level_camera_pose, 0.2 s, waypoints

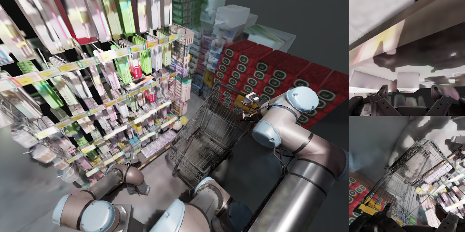R 370 533 445, 0 88 47, -100 -1 2, 87. L -397 1531 673, -13 49 86, -99 0 -15, 88. Camera 1575, 2 75 66, 100 -3 0
R592633361500588547400499502087 L401883418487549586401500485088

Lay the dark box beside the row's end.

L400886427486547587401500484088
